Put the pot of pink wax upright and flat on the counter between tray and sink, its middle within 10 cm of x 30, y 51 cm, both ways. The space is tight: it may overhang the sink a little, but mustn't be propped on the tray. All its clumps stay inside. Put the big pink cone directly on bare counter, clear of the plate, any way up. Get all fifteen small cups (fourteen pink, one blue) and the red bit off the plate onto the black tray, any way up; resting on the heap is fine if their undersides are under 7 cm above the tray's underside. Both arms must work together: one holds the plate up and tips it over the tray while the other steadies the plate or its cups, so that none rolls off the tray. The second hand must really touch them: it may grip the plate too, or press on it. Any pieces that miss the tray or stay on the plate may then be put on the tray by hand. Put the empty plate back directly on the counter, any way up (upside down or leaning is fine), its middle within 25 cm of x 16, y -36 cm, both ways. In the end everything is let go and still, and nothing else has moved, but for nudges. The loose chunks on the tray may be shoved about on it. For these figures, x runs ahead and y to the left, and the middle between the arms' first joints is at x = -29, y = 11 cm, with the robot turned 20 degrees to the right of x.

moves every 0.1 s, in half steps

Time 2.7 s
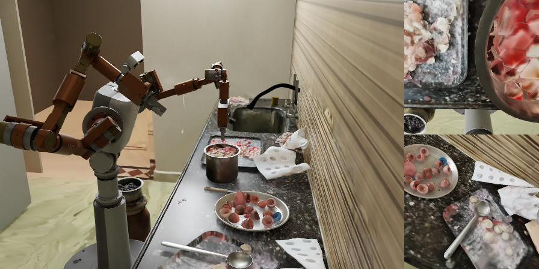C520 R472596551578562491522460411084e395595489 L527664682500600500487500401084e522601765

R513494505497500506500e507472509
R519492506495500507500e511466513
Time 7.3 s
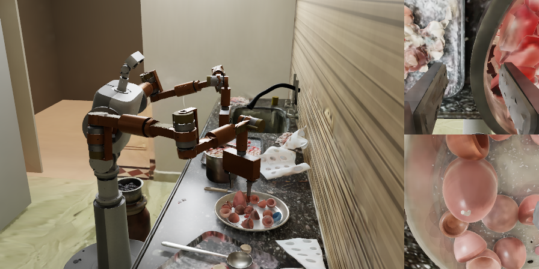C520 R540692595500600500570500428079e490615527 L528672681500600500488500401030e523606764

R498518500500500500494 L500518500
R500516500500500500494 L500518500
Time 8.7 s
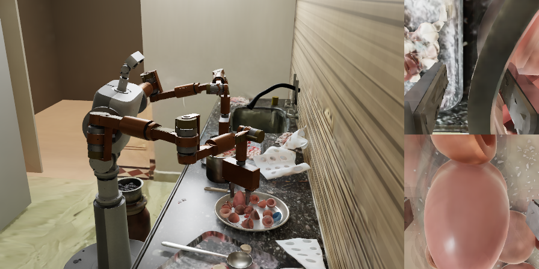C520 R540702595500600500570500428070e491619527 L528680681500600500488500401029e524610764

R500500500500500500471 L500498496488500501471
R500500500500500500471 L499498492476500502471
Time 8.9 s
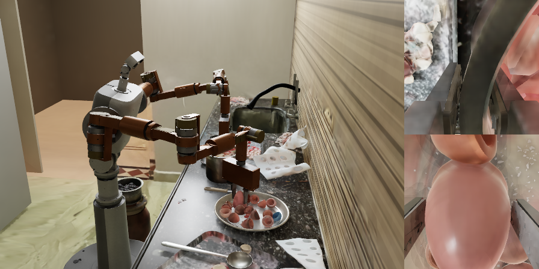C520 R540702595500600500570500428050e491619527 L528681680499600494488494401013e525612768

R500500500500500500491 L501500492474500503489
R500500500500500500493 L501500490476500504489
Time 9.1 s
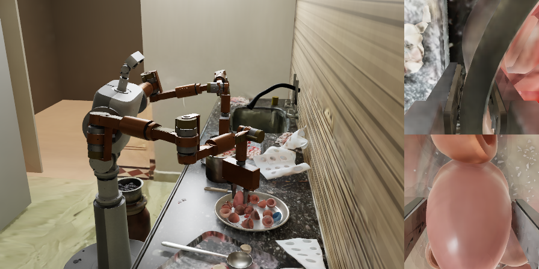C520 R540702595500600500570500428049e491619527 L528681679498599485488484402012e527614774

R500500500500500500493 L499500492476500504489
R500500500500500500493 L499498490474500503490
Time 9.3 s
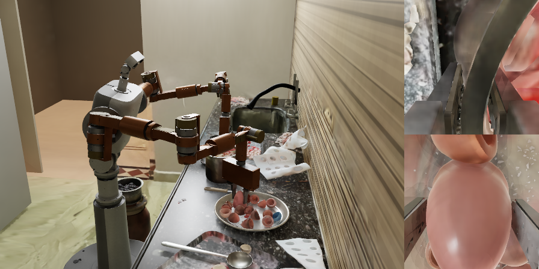C520 R540702595500600500570500428049e491619527 L528680678497597478488478403012e528616778

R500492500 L500496496484500502490
R500484500 L502492500
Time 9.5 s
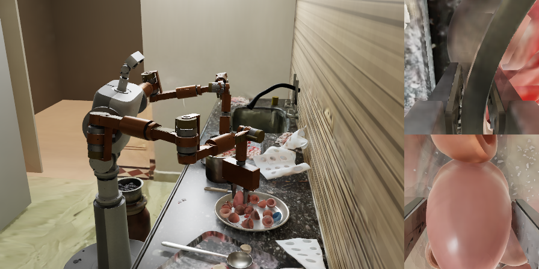C520 R540701595500600500570500429049e491619527 L528680678496596471489471405011e529618782

R500468500 L502474500
R500452500 L500458500
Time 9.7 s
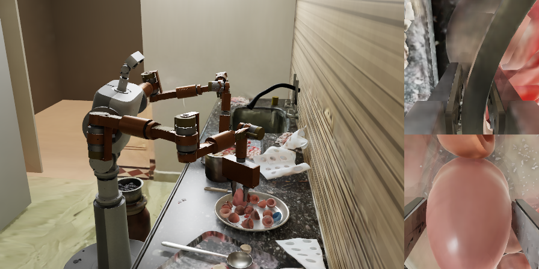C520 R539697595500600500570500429049e491618527 L527678679495596473488472405011e528617782

R502446500 L500446498
R502448500 L502436496
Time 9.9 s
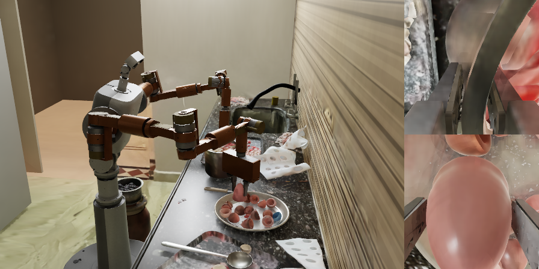C520 R539692595500600500570500428049e490615527 L527672679495596473489472405011e528614782

R500462500 L502450498
R500474500 L500466498
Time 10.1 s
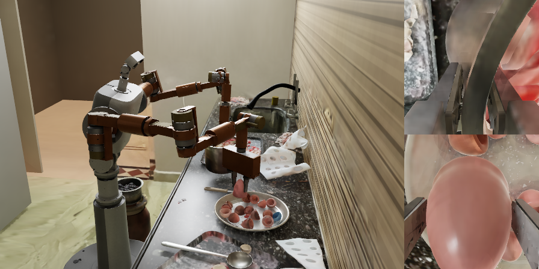C520 R539688594500600500570500428049e490614527 L527668679496596472489472405011e528611781

R500488500 L500482498
L500494496
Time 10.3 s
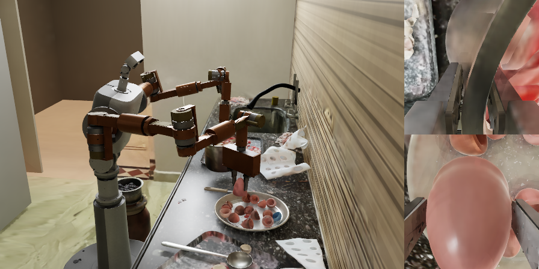C520 R540687595500600500570500428049e490613527 L527666679496596472488472405011e527611781

L500498496
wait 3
R488500505500504500490 L501494508
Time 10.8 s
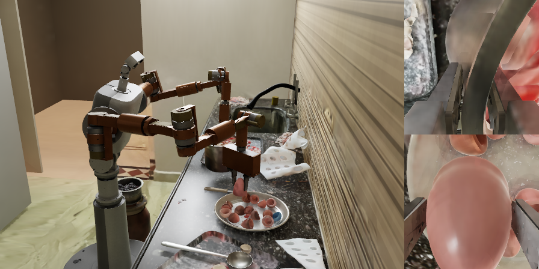C520 R539687595500600500569500428049e490613527 L527666679496596472488472405011e527610782

R477500508498508500490 L502490518
R451498517500514500490 L502488542
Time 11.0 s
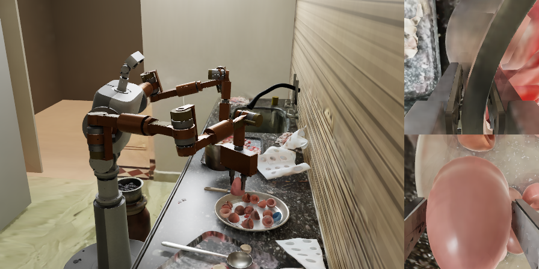C520 R535687596500600500566500425049e489612526 L527665681496596472488472405011e528610784

R430498525500522500490 L500486562
R415498531500526500490 L503486586
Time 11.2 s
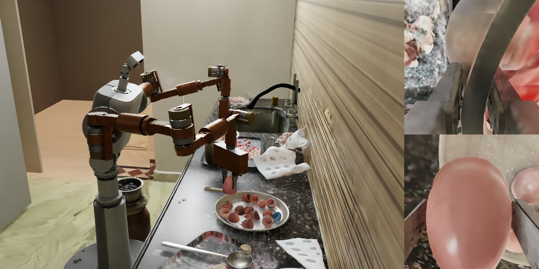C520 R529687598500600499561500420049e488612525 L527664687496596472488472405011e528610789

R405498534500528500490 L504488602
R410504529500526500490 L505494614
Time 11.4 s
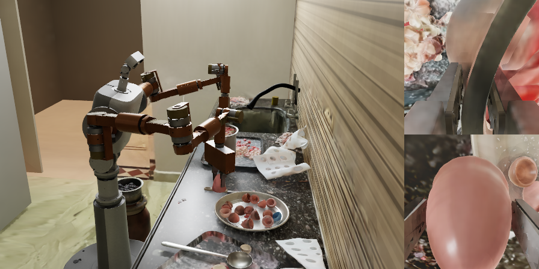C520 R516687603500600500549500413049e487610524 L527663701496596472488472405011e527611803

R418508528500522500490 L504498616
R442524520500516500490 L502500618
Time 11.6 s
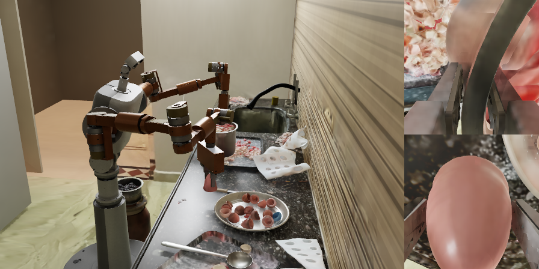C520 R509688605500600500542500409049e487610524 L527662714496596472488472405011e525613815

R463540514500510500490 L504502618
R480548506 L504502620
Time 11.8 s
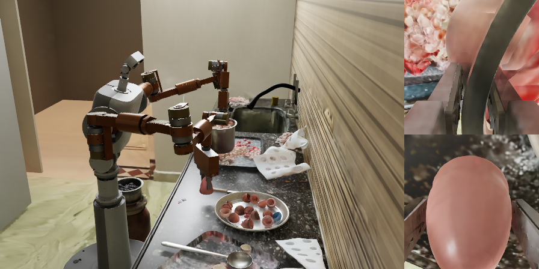C520 R505693606500600500539500408049e488611525 L528663726496596472488472405011e522615827

R494550503 L502502618
R500542500 L502502618
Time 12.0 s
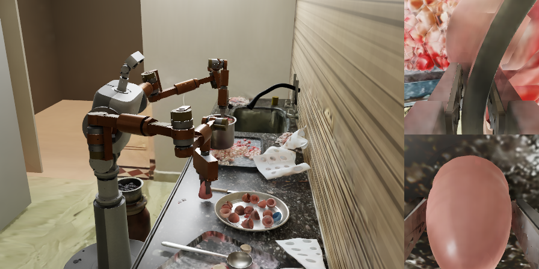C520 R505697607500600500539500408049e489613525 L528663736496596472488472405011e518616836

R500530500 L502502618
R500518500e500494502 L502502618
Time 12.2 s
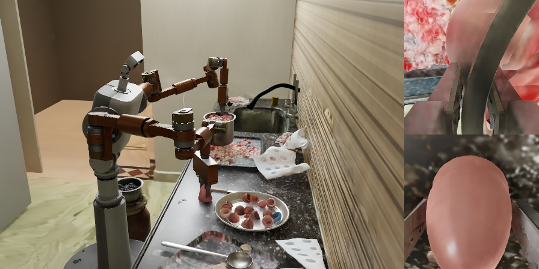C520 R505701606499600499539500408049e489614525 L528663752496596472488472405011e510619849

R500510500e500488502 L502502620
R500502500500502498524 L502502620
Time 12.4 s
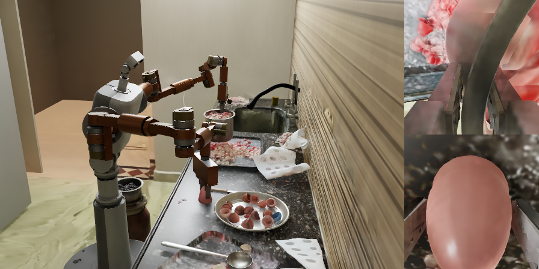C520 R505702606500600500538500408056e489614526 L528663765496596472487472405011e503621859

R500500500500502500524 L502502618
R500488500500500500508 L500502619
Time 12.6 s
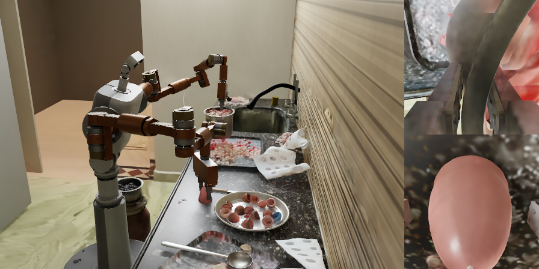C520 R505701606500600500538500407072e489613526 L528663778496596472487472405011e494622867

R500476500 L500502619
R502450498 L500502619
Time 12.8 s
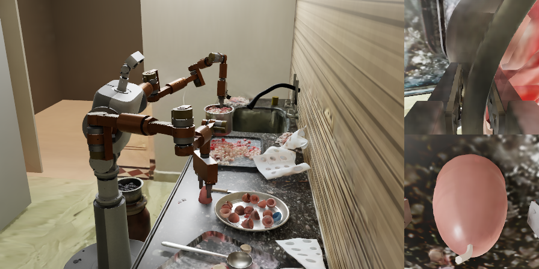C520 R505698606500600499538500407072e488611525 L528663790496596472487472405011e485623874

R504428498 L500502619
R516428480506504499500 L500502619
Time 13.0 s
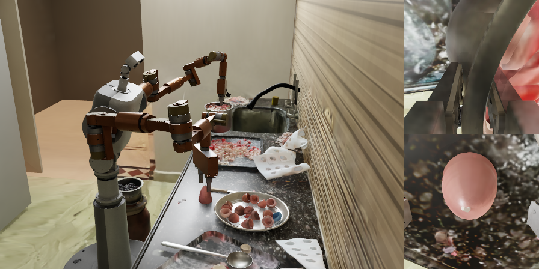C520 R505690606500600501538501407072e486608524 L528663803496596472487471405011e477623879

R528436461508506501500 L500502619
R546462433512512503492e442486440 L499508609
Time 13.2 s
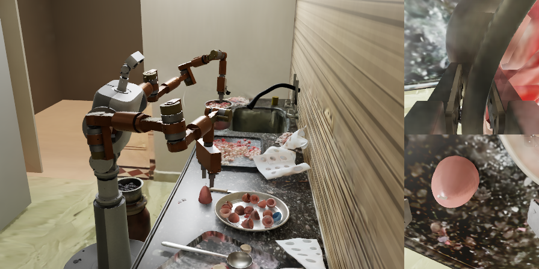C520 R509684600499600504535505407069e481606518 L529664816496596472488471405011e469623883

R558484416519514504492e431500429 L498514599
R565494403519516504492 L498526579
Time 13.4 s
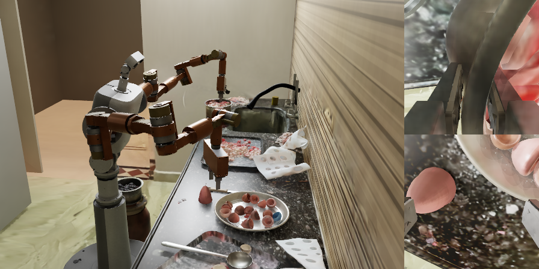C520 R514682593498600510532510406065e476606513 L529665824496596471488471405011e464623885

R566500399520518504493 L498536562
R568502397520518504492 L498544542
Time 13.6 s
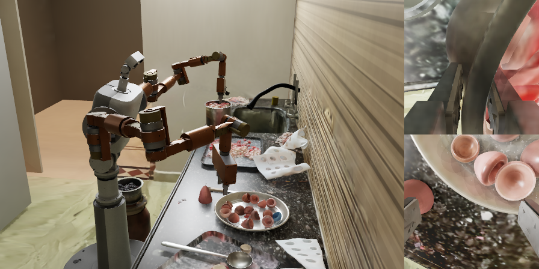C520 R523682580497598519525519405058e468608505 L529670831496596471488471405011e459623887

R568504397520520504493 L497548526
R568504399520518504492 L497542514
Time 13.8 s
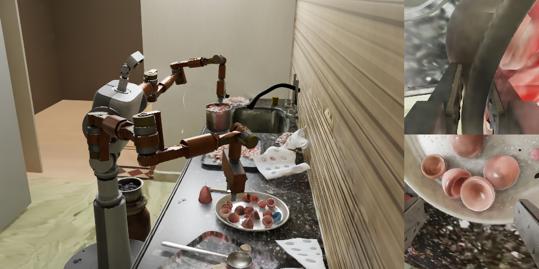C520 R531683569497596527518527406052e464610502 L529675834496596471488471405011e457622888

R566502399519516506493 L497536510
R566502401519518506492 L498528504
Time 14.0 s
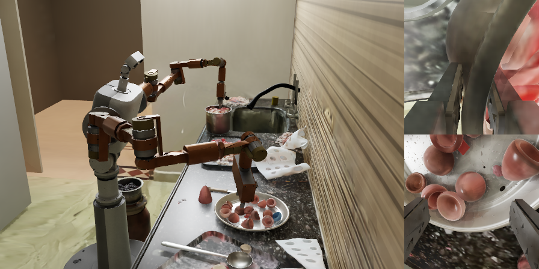C520 R537683561497594533514533407049e463612501 L529678835496596471488471405011e456622888

R566504401520518504494 L498520500
R556514416517514504494 L496512498
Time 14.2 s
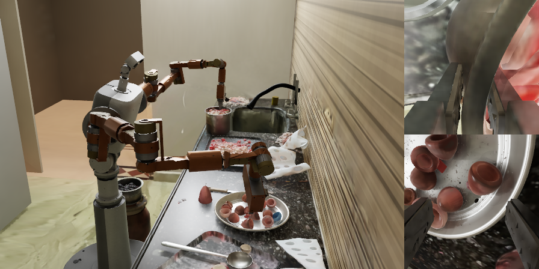C520 R545683548498591541506542409042e465615501 L529680835496596471488471405011e456621888

R545524431515512505495 L498506500
R530532459508508501500
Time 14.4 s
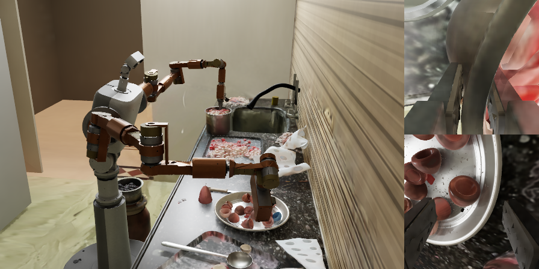C520 R550686541499589546502546411040e467617503 L529680835496596471489471405011e455621888

R514538479504504502500
R505530491
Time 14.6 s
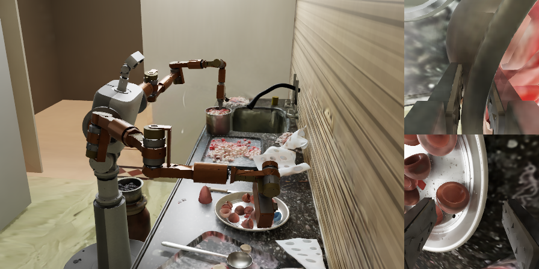C520 R551690540499588547501547412040e468619503 L529680835496596471489471405011e455621888

R502522498
R500510502
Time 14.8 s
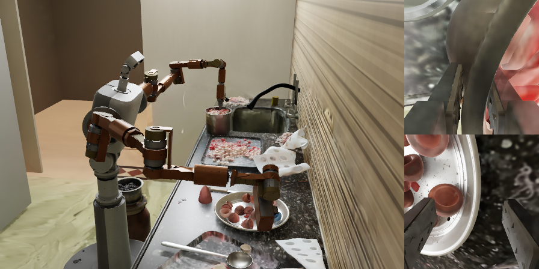C520 R551691539498588547501547412040e469620503 L529680835496596471489471405011e455621888

hold
hold
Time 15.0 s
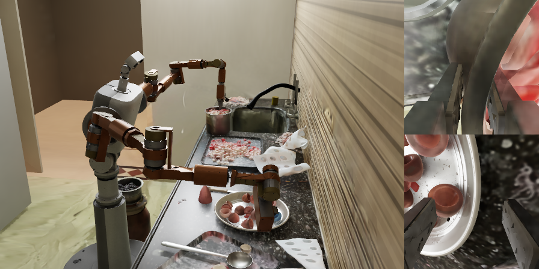C520 R551692540498588547501547412040e469620503 L529680835496596471489471405011e455621888

hold
R500508504500500500494 L500500500500500500515
R499514506500500500494 L498500500500500500515
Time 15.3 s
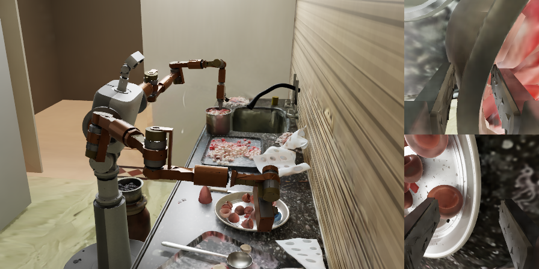C520 R551693540499588547501547412035e469621503 L529680835496595471489470405023e455621888

R495528513500500500488 L500490502500500500505
R496540519500502500489 L501482506
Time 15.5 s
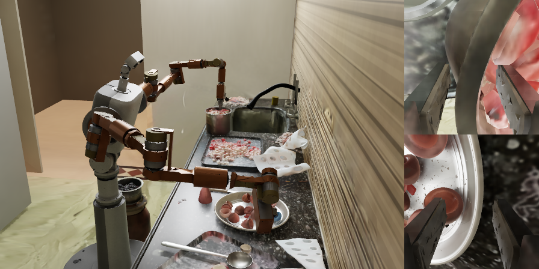C520 R551696542499588547501547412026e469621503 L529679835496595471488470405026e455622888

R496538519500502500493 L501464510
R498534516500500500495 L501448514
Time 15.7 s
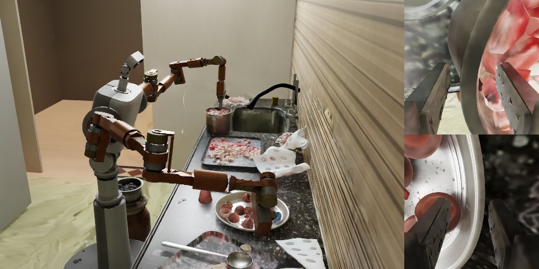C520 R550700544499588547501547412022e468623503 L529674836496596471488470405026e456622888

R497530514 L511442505
R497528514 L518442496496500500500
